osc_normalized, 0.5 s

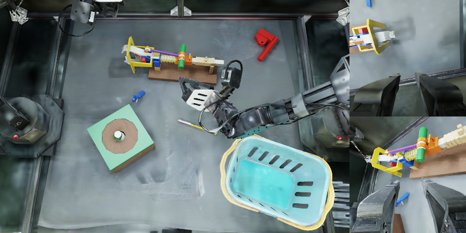R 108 -22 130, 79 52 -33, 14 -67 -73, 30. L 299 209 178, 0 -3 -100, 24 97 -3, 24. Camera -248 -5 862, 32 2 -95, 2 -100 -2

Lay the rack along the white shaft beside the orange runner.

[-0.054, -0.016, -0.022, -0.272, 0.008, 0.476, 0.01, -0.001, -0.002, -0.003, -0.001, -0.004, 0.000, 0.27]
